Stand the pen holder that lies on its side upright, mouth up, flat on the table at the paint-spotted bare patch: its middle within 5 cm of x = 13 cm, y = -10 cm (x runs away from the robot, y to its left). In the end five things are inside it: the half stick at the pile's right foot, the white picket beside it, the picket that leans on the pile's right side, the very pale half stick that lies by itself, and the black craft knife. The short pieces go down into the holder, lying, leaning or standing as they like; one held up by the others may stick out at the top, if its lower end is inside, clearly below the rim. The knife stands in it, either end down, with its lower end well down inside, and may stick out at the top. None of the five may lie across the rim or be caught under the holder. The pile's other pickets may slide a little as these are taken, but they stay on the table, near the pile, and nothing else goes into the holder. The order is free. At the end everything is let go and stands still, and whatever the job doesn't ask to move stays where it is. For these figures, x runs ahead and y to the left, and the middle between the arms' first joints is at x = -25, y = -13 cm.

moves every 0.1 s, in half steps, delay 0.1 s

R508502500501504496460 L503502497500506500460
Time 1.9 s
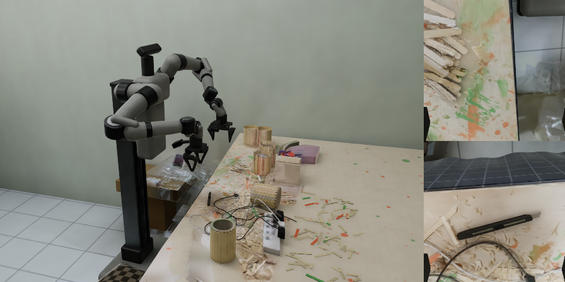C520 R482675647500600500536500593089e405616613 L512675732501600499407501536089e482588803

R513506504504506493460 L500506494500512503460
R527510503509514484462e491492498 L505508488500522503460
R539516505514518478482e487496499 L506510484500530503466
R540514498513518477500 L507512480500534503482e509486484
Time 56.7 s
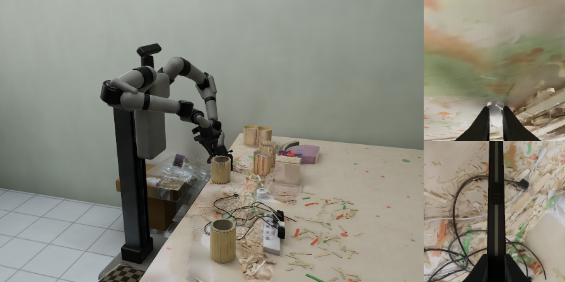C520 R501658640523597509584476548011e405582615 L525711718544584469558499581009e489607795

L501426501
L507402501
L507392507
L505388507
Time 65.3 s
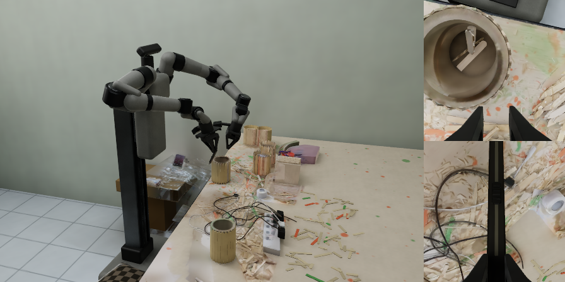C520 R503657649531595498577476559011e408584614 L520672702469595502505500600017e500594776

R513494546478488488490e527502506 L518486564e483466531
R518484546479486487490 L516486563e483466528
R522478547481486486490 L522490565
R514488550479486487490 L519492568
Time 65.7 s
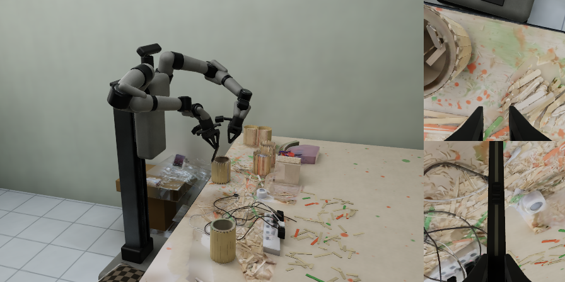C520 R506656657539591488570479568011e413586615 L523669714470595503507499600017e497589782

R509494553482486490490e539504508 L518494567
R512492553482486490490e545498513 L519494568
R524480548476486484490 L520494571
R522482541479488487490 L518496561
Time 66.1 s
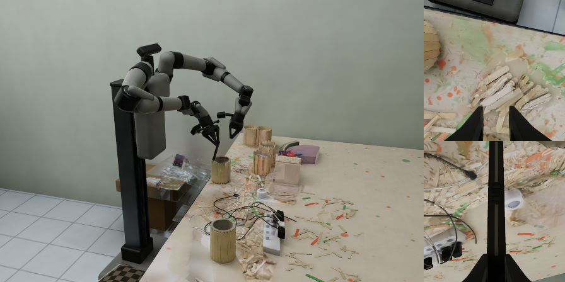C520 R508655668547586480561485578011e420588616 L525668727469595503507499600017e494586788

R514490556480486490490 L514498547
R518488561474484484490e568498526 L514498539
R514490547484488488490e551478524 L511498523
R520482544484488488490 L509500511
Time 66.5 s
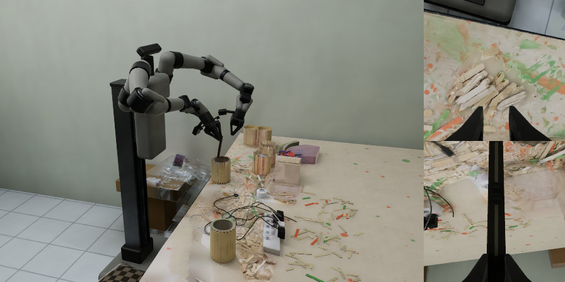C520 R510653680556578474551492586011e431591620 L526667736469595502506499600017e492584791

R525482550479488484490 L506502505
R508496548487490491490 L506502503
R508504548496494496490e551488532 L506502503
R517510544494500497490e562486542 L504500501
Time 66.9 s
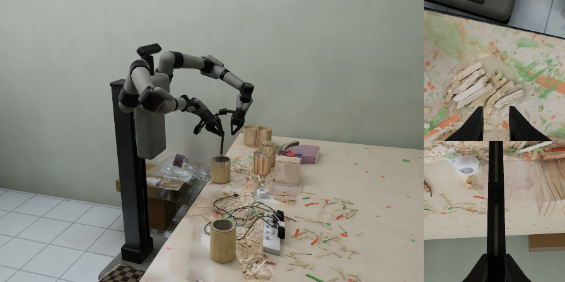C520 R513652689564571471544498590011e441591625 L527667736470595502506499600017e491584791

R512526543
R503548527
R499568501
R497576500e522530517
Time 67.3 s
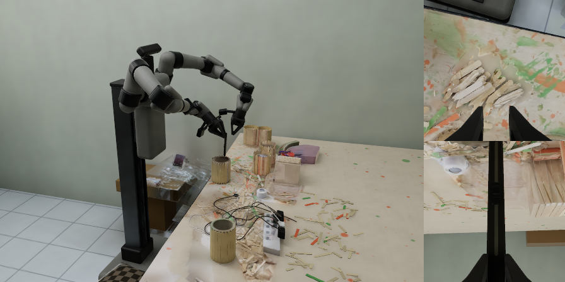C520 R516658694566569469543500590011e450591631 L527667736470595502505500600017e491584791

R496546507e518512516
R502534510
R505538507
R502544504
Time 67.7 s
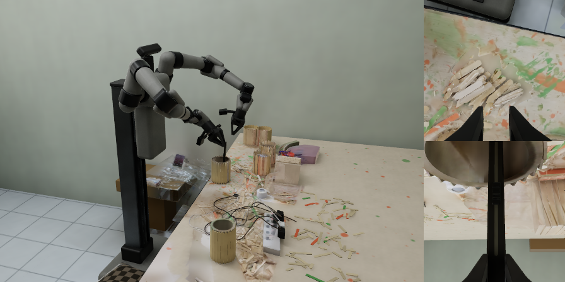C520 R516668694565569468544500590011e453596633 L527667736470595502505500600017e491584791

R493534505
R498522509
R500522506e511504512
R499524504e511504512
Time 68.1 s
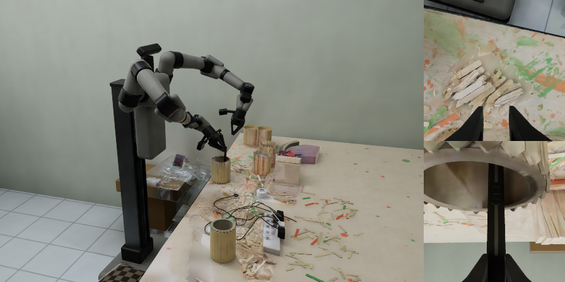C520 R516674694565569468544500590011e454599634 L527667736470595502505500600017e491584791

R497520506
R502510504
R500512503
R499512504
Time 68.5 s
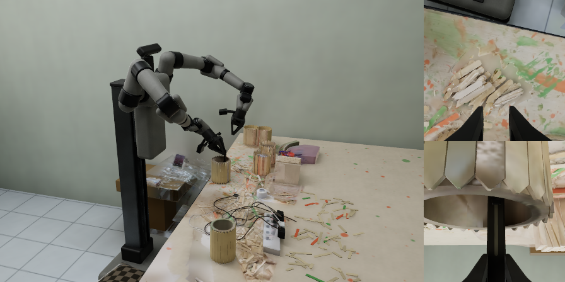C520 R516677694565569468544501590011e455600635 L527667736470595502505500600017e491584791

R499512504
R497512506e508500509
R499510504501500499518e508498509
R499508504500500500518
